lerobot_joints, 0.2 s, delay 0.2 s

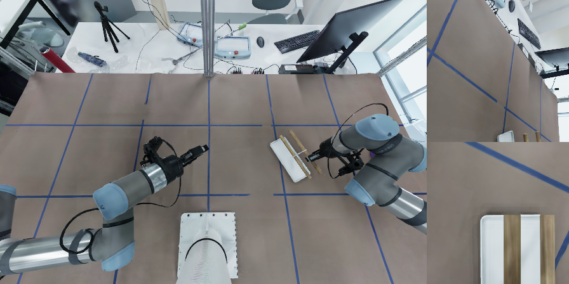R joints 47 -100 118 -75 123 -152, 359 -484 136, -3 3 -100, -43 90 4, 16. L joints -12 -111 -116 -140 -67 -101, 353 12 288, 55 -67 -51, 14 -52 84, 46. Camera 191 -19 814, 35 -2 -94, -2 -100 1
{"right_j1.pos": 46.9, "right_j2.pos": -100.0, "right_j3.pos": 118.5, "right_j4.pos": -74.8, "right_j5.pos": 123.3, "right_j6.pos": -152.1, "right_grip.pos": 18, "left_j1.pos": -12.0, "left_j2.pos": -111.5, "left_j3.pos": -116.3, "left_j4.pos": -140.2, "left_j5.pos": -67.0, "left_j6.pos": -100.5, "left_grip.pos": 52}

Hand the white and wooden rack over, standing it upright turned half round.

{"right_j1.pos": 46.5, "right_j2.pos": -99.9, "right_j3.pos": 117.8, "right_j4.pos": -74.0, "right_j5.pos": 123.1, "right_j6.pos": -151.6, "right_grip.pos": 0, "left_j1.pos": -12.0, "left_j2.pos": -111.5, "left_j3.pos": -116.3, "left_j4.pos": -140.2, "left_j5.pos": -67.0, "left_j6.pos": -100.5, "left_grip.pos": 52}
